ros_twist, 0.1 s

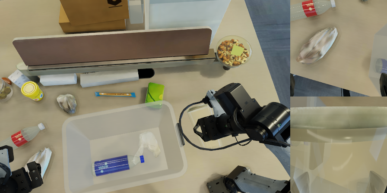R 209 -211 294, 27 26 -93, -1 -96 -27, 68. L 269 358 302, 46 1 -89, 1 -100 -1, 98. Camera 112 30 951, 37 -14 -92, -35 -94 0

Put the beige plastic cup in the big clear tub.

right_twist: {linear: {x: 0.012, y: 0.147, z: 0.057}, angular: {x: 0.10, y: -0.04, z: 0.03}}
right_gripper: {position: 0.067}
left_twist: {linear: {x: 0.000, y: 0.000, z: 0.000}, angular: {x: 0.00, y: 0.00, z: 0.00}}
left_gripper: {position: 0.098}
